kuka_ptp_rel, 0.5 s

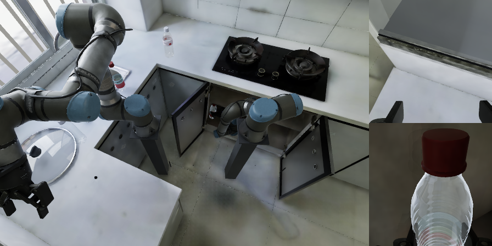R joints -69 -232 -30 52 107 -9, 558 -144 136, 67 57 -47, 64 -77 -1, 55. L joints 90 -77 -100 -59 91 0, -530 435 1175, -57 0 -82, 0 100 0, 87. Camera -563 1 1723, 52 7 -85, 7 -100 -4

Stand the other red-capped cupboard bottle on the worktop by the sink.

R: PTP_REL {A1 0.94, A2 -2.07, A3 -2.50, A4 9.16, A5 -3.65, A6 1.32}
R: GRIP(14.0)
L: GRIP(87.2)
